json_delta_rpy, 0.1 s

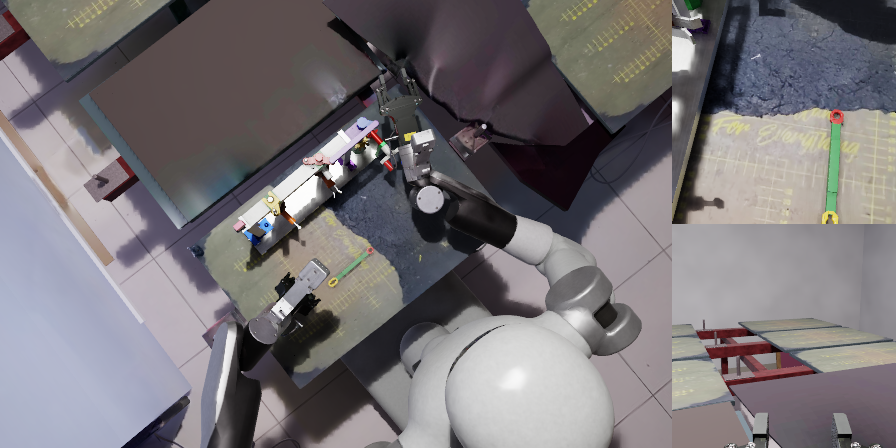R 554 -271 176, 90 -38 20, -39 -92 0, 39. L 343 142 85, 9 -49 -87, -98 -17 0, 21. Camera 329 67 1302, 6 -5 -100, -63 -77 0

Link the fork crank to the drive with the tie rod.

{"right": {"grip": 0.55}, "left": {"position": {"x": -4.9, "y": 2.6, "z": -10.0}, "rotation": {"roll": -0.3, "pitch": -0.3, "yaw": -1.4}}}
